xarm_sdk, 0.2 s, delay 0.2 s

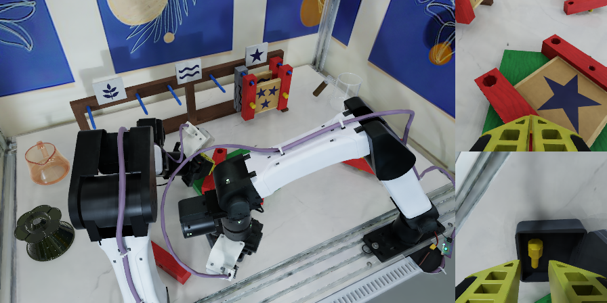R 121 83 43, 13 -12 -98, 73 69 1, 21. L 333 63 88, 14 -86 -49, -98 -18 4, 0. Camera -200 257 693, 65 -29 -70, -41 -91 0
right.set_servo_cartesian([121.1, 83.0, 42.5, 179.5, 10.3, 133.2])
right.set_gripper_position(195)
left.set_servo_cartesian([332.5, 63.0, 88.3, 174.8, -60.8, -74.8])
left.set_gripper_position(0)

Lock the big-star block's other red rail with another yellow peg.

right.set_servo_cartesian([122.5, 84.0, 38.2, 179.6, 9.7, 133.5])
right.set_gripper_position(197)
left.set_servo_cartesian([335.3, 59.7, 118.9, 180.2, -63.5, -80.6])
